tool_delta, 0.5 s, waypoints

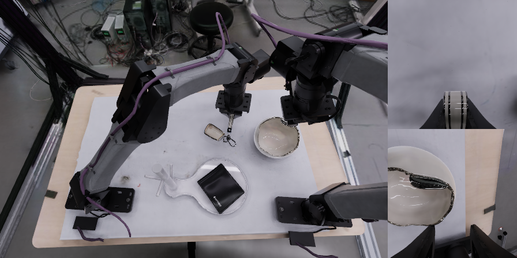R 276 451 234, 33 94 -3, 94 -33 -4, 32. L 115 564 321, 11 99 -5, 96 -11 -25, 13. Camera 616, -3 90 43, 100 3 0

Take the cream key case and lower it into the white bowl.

R489473482518520497505 L496497454483511484487
